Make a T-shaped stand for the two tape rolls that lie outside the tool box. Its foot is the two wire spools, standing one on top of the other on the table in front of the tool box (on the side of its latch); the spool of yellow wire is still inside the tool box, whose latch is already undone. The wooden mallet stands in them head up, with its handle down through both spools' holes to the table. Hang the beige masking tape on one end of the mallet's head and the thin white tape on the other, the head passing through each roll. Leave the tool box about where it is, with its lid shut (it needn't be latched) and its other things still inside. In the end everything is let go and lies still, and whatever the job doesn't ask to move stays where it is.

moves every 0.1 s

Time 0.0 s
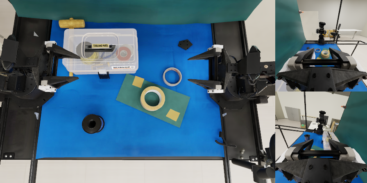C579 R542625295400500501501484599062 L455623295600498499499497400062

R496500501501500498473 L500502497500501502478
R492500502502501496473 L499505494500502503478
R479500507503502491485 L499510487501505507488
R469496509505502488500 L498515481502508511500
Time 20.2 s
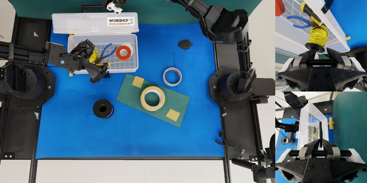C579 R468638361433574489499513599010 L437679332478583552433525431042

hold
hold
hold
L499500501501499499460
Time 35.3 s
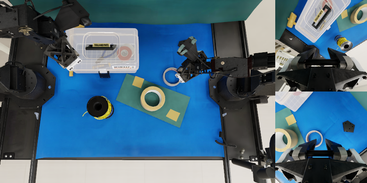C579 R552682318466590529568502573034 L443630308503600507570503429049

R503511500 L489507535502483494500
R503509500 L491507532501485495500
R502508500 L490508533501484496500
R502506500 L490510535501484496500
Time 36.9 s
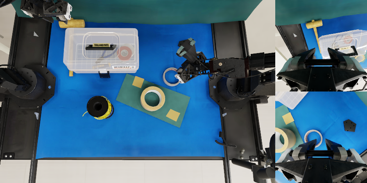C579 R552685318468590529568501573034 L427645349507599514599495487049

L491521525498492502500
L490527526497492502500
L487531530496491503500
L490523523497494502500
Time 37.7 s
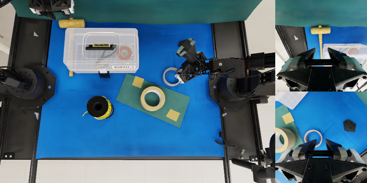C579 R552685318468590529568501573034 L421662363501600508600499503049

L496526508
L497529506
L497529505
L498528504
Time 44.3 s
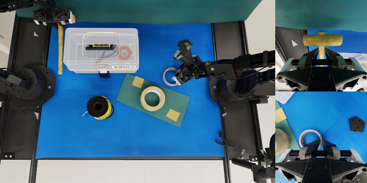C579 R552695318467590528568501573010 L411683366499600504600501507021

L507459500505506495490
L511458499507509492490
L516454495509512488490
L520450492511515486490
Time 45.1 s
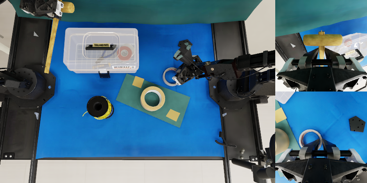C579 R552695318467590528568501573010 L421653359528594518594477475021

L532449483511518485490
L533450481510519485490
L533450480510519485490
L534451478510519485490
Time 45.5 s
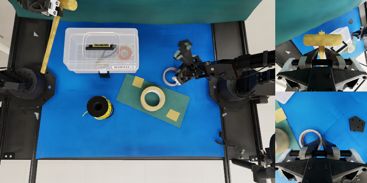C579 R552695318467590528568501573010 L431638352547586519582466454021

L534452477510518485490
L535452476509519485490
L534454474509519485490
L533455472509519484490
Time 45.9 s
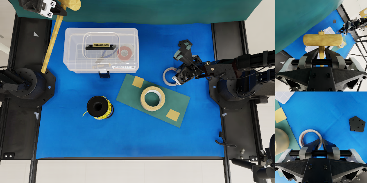C579 R552695318467590528568501573010 L441624343564576515564460434021

L533456471509519484490
L532457470509519484490
L531458469508519484490
L531459468508519484490
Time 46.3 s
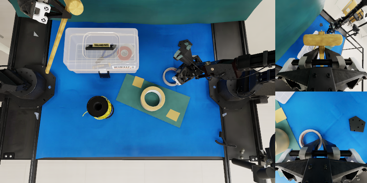C579 R552695318467590528568501573010 L450611333577563505541457419021

L529460466508519484490
L528462465508519483490
L526464464507519483490
L525465463506519483490
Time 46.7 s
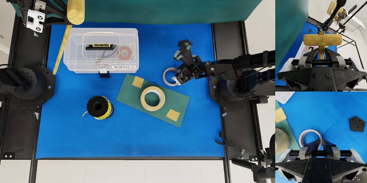C579 R552695318467590528568501573010 L459601321586550491514460409021

L523467463506518483490
L521470463505518484490
L515478474503513488490
L513479473503513488490
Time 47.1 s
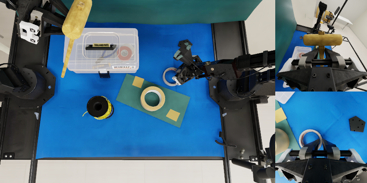C579 R552695318467590528568501573010 L464594309590537477491465407021

L514479469504514486490
L512483475502511489490
L511485471502512489490
L510485467503515487490
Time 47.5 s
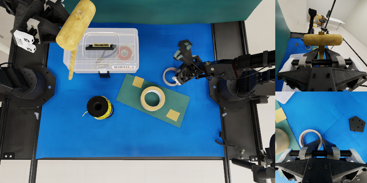C579 R552695318467590528568501573010 L467589300590527466473473408021

L509486459503518485490
L507489455502519485490
L505492456501518485490
L503494456500517485490
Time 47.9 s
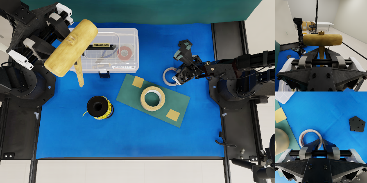C579 R552695318467590528568501573010 L468586285584514447449486415021

L502497470499511490490
L500498470499511490490
L499499468500512489490
L499499472499511491490
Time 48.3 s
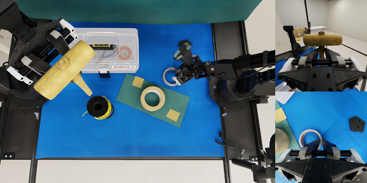C579 R552695318467590528568501573010 L467585275577505436436495423021

L498502474499509493490
L498504478498508494490
L498504481498507495490
L499507487498505497490
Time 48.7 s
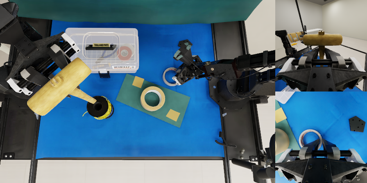C579 R552695318467590528568501573010 L465587268571500430430501429021

L501510493498502498490
L501510495
L502509495
L501504496
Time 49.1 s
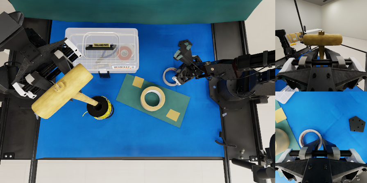C579 R552695318467590528568501573010 L465590267570500429429501430021

L501503497
L501504498
L501506498
L501505498
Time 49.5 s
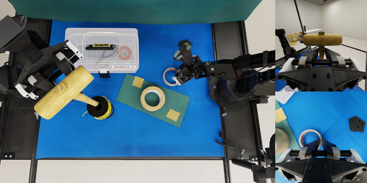C579 R552695318467590528568501573010 L465592267570500429429502430021

L501502498
L501500498
L501499498
L501499498
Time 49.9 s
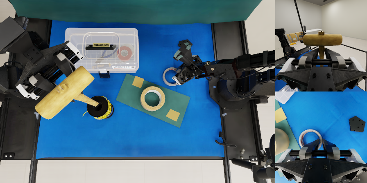C579 R552695318467590528568501573010 L465593267571500429429501429021

L501499498
L501499498
L501500498
hold
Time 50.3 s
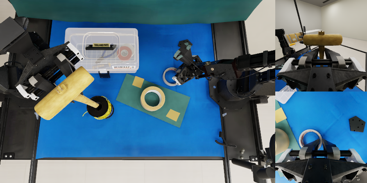C579 R552695318467590528568501573010 L466593266570498429429501430021

hold
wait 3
L499502501
L499504500
L499509501
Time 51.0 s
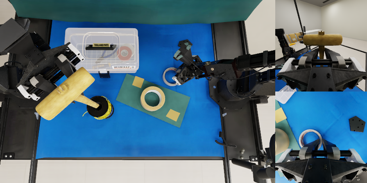C579 R552695318467590528568501573010 L466593266570498429429501430021

L499512501
L499515501
L499515501
L500516501
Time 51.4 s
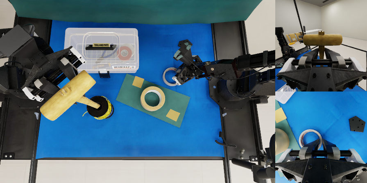C579 R552695318467590528568501573010 L465599266570498428428501430021

L501517501
L501518501
L501518501499501501490
L501519501
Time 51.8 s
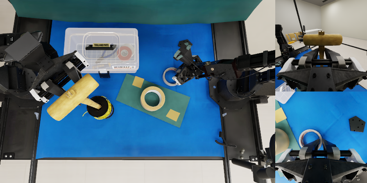C579 R552695318467590528568501573010 L466605266569498428428501431021

L501519501
L501519502
L501519502
L501519502
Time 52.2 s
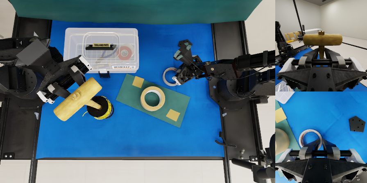C579 R552695318467590528568501573010 L466612266569498428428501431021

L500519502
L499519502
L499519501
L499518501
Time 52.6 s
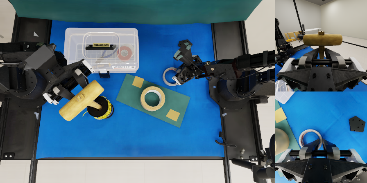C579 R552695318467590528568501573010 L467619266569499428428500431021

L499518502
L499519501
L499519501
L499518501
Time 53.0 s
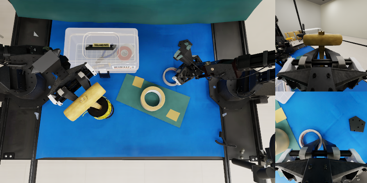C579 R552695318467590528568501573010 L467626266569499428428500431021

L498518500
L498518500
L498518500
L498512500
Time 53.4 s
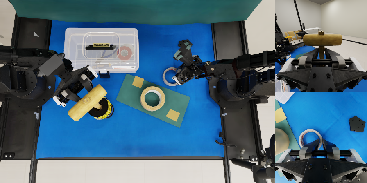C579 R552695318467590528568501573010 L467632266570499428428500430021

L498509499
L498509499
L497509499
L497508499
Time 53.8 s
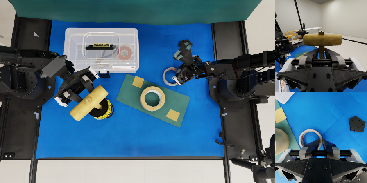C579 R552695318467590528568501573010 L467635267570499429429500430021

L497507499
L497508499
L498507499
L497505499
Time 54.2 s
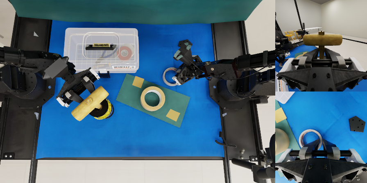C579 R552695318467590528568501573010 L467638267570499429429500430021

L497502499
L497500499
L497500499
L497500499
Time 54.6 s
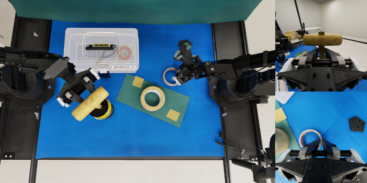C579 R552695318467590528568501573010 L467639266570499428428500430021

L497499499
L498499499
L498500499
L498499499500500499540
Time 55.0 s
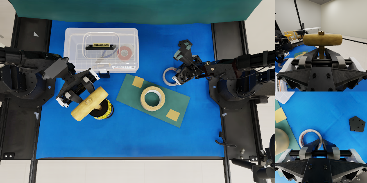C579 R552695318467590528568501573010 L466639266569498428428500431024

L499500500500500500540
L500500500500500500533
L500500500500500500514
L500501500
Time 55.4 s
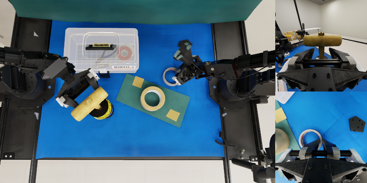C579 R552695318467590528568501573010 L466638266569498428428500431061

hold
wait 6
L496501504
L493500508
L485501518
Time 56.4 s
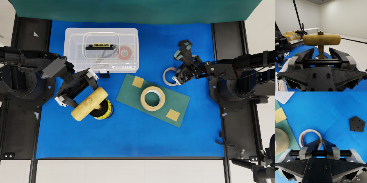C579 R552695318467590528568501573010 L464639267568498427427500432061

L479500525
L482503526504502501500
L487505522507505502500
L497509518511509503500
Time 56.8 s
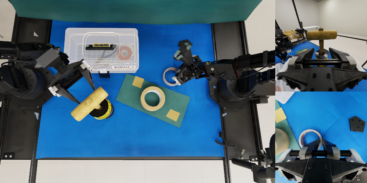C579 R552695318467590528568501573010 L459640274567501425425502433061

L506509517515511503500
L512512518517512504479
L514513519518513504479
L517514520518513504488
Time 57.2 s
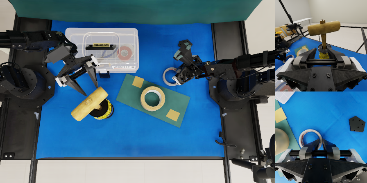C579 R552695318467590528568501573010 L462645280552522417414510449041

L518515519519513504500
L521516518519512504500
L523516517519512504500
L526517513519512504500
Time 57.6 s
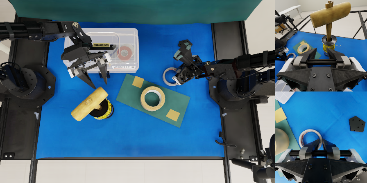C579 R552695318467590528568501573010 L467651286539541417408514464041

L528517511520513504500
L532518509520512503500
L534517508520512503500
L536518505519511504500
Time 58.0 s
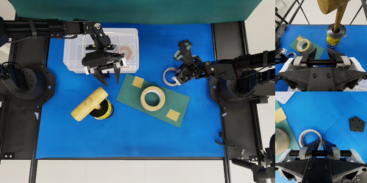C579 R552695318467590528568501573010 L477659290523561424403514482041

L538517502519511504500
L528510500514507501500
L528508496513507501500
L533510495514507501500
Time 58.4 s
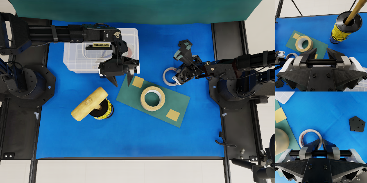C579 R552695318467590528568501573010 L487666290510575435401509495041

L532509494513506501500
L533508489513507501500
L534507488512506501500
L533506487511506501500
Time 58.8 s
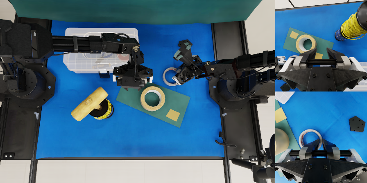C579 R552695318467590528568501573010 L499673286500585448400503505041

L525501490508504500500
L521498491507503499500
L519497492506502498500
L518496492505502498500
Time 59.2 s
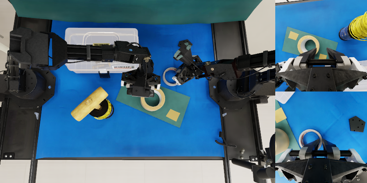C579 R552695318467590528568501573010 L504677284494589455400499509041

L516495492504502498500
L513493493503502498500
L511493496502501497500
L509494498501500496500
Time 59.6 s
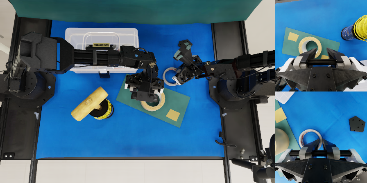C579 R552695318467590528568501573010 L507679282492590458401496512041

L508495498501500496500
L508495498501500496500
L508493497501500496500
L507491498501500496500
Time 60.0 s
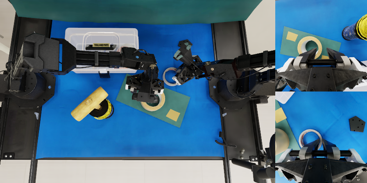C579 R552695318467590528568501573010 L507682282491590458401496512041

L507490498501500496500
L507489498500499496500
L507489498500499496500
L507488498500499495500
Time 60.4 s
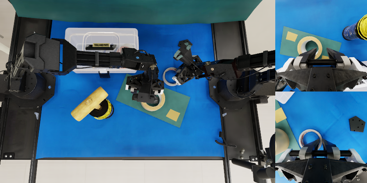C579 R552695318467590528568501573010 L507682282491591459401496512041

L506488498500500495500
L505488498500500496500
L504488498500500497500
L504488498500500497500
L505489499500500497500
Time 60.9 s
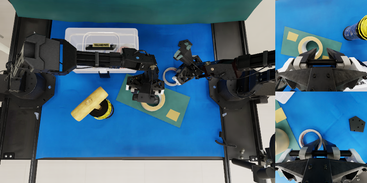C579 R552695318467590528568501573010 L508682281492591459401497512041

L504489499500500497500
L502492500
L501496500
hold
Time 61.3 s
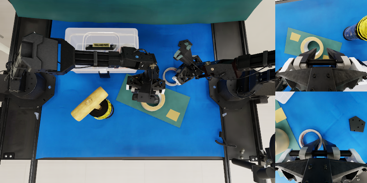C579 R552695318467590528568501573010 L509679281494591459401499512041

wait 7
L500503500
L501506500
L501512500
L500517500
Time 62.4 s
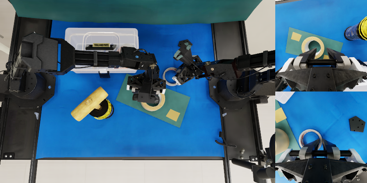C579 R552695318467590528568501573010 L510679281496591459401501511041

L499519500
L496522500
L495522500500500503500
L495522500500500503500
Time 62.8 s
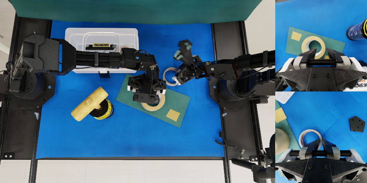C579 R552695318467590528568501573010 L511682281498591459401502511041

L494522499500501503500
L494520499500501504500
L494518500500501504500
L494518500500500503500
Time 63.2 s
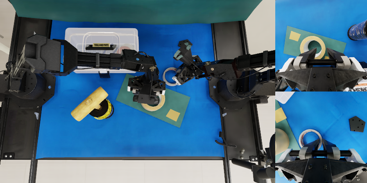C579 R552695318467590528568501573010 L511685281497591459401502511041

L495515500
L494514501500500503500
L494513500500501503500
L494512500500501503500
L494512501500501503500
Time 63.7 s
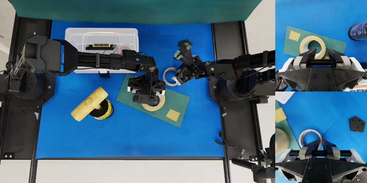C579 R552695318467590528568501573010 L511685281498591459401502511041

L494512501500501503500
L495510501500500503460
L497506500500500502460
L498504501500500501475
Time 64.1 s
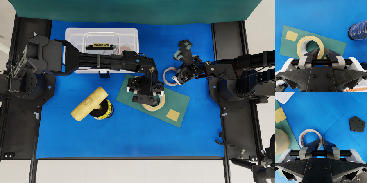C579 R552695318467590528568501573010 L510688281496591459401500511021

L499503500500500501480
L499502500500500501480
L500502501500500501480
L499502500
L499502500
L500502500
L500502500
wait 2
L500502500
L500502500
L500502500
L500501501
hold
R500494500 L500496501
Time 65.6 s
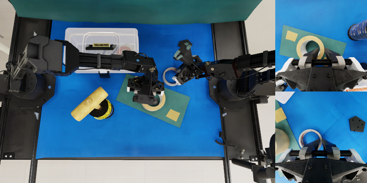C579 R552695319467590528568501573010 L510688281495591459401500511021

R500489500 L500491500
R498479499 L501480499501500499490
R494471499499500504492 L504468496501499497490
R485469497499500510492 L510457488503498491490
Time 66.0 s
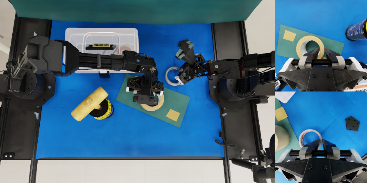C579 R554692318470591528567499574010 L508687281492591459401496511021

R480471496498501515492 L516448482505497486490
R482478497499501513492 L516452483504498486490
R480478496498500514492 L512454480505498486490
R479477494498500515492 L511452479506496485490
